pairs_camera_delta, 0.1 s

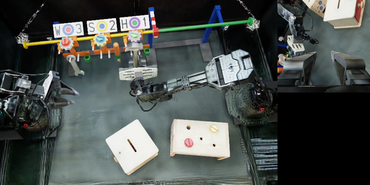R -13 -153 976, -12 -74 67, 99 -9 8, 14. L -226 19 805, 79 24 56, -51 77 38, 29. Camera 1003, -2 -37 -93

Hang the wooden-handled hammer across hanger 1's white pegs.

R: position x=-1 y=+4 z=+6 rotation rx=+0.0 ry=+0.4 rz=-0.7 grip=-14 | L: grip=+1
